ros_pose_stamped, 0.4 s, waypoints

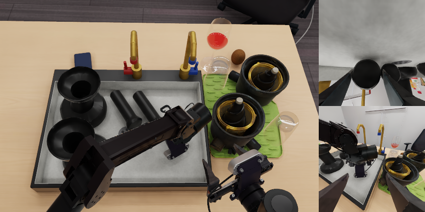R 238 -167 186, 88 43 -21, 44 -90 0, 87. L 405 -13 38, 54 32 -78, -51 86 0, 67. Camera -5 8 853, 50 -3 -87, -1 -100 3
right_pose: {position: {x: 0.2382, y: -0.1667, z: 0.1863}, orientation: {x: -0.759, y: -0.173, z: -0.612, w: 0.142}}
right_gripper: {position: 0.0866}
left_pose: {position: {x: 0.4052, y: -0.0132, z: 0.0385}, orientation: {x: -0.248, y: 0.910, z: 0.088, w: 0.320}}
left_gripper: {position: 0.0673}

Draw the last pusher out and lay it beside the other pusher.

right_pose: {position: {x: 0.2382, y: -0.1668, z: 0.1864}, orientation: {x: -0.757, y: -0.173, z: -0.613, w: 0.144}}
right_gripper: {position: 0.0876}
left_pose: {position: {x: 0.4017, y: -0.0156, z: 0.0471}, orientation: {x: -0.247, y: 0.911, z: 0.086, w: 0.320}}
left_gripper: {position: 0.0702}
